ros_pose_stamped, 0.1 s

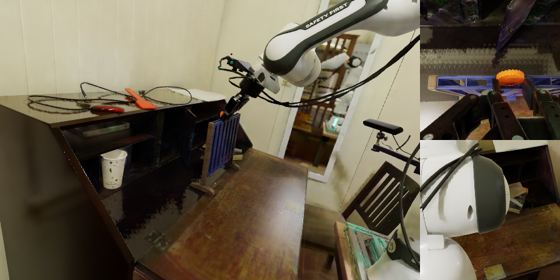R 575 -156 260, 49 -2 -87, -5 -100 0, 30. Camera 344 588 430, 33 -89 -33, -90 -39 16
pose: {position: {x: 0.5746, y: -0.1559, z: 0.2599}, orientation: {x: 0.967, y: -0.026, z: 0.253, w: 0.005}}
gripper: {position: 0.0300}

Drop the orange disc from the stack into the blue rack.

pose: {position: {x: 0.5721, y: -0.1549, z: 0.2600}, orientation: {x: 0.967, y: -0.026, z: 0.252, w: 0.006}}
gripper: {position: 0.0000}
